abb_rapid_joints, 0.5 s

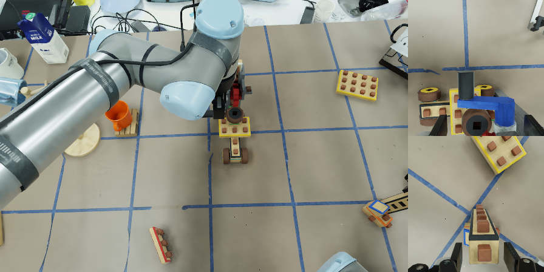R joints 42 -115 135 -110 -89 6, 294 -491 159, -1 1 -100, -81 -58 0, 50. L joints -117 -114 -83 -66 94 245, 557 -35 203, 13 0 -99, 99 -3 13, 84. Camera 177 -20 802, 42 4 -91, -2 -100 -5
T_ROB_R: MoveAbsJ [42.2,-114.8,135.1,-110.2,-89.2,6.3], vmax, fine, tool0;
T_ROB_R: g_MoveTo 49.9;
T_ROB_L: MoveAbsJ [-116.6,-114.1,-82.7,-65.8,93.8,245.1], vmax, fine, tool0;
T_ROB_L: g_MoveTo 84.1;

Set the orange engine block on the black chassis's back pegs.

T_ROB_R: MoveAbsJ [42.3,-114.0,136.3,-112.2,-89.2,6.4], vmax, fine, tool0;
T_ROB_L: g_MoveTo 84.2;
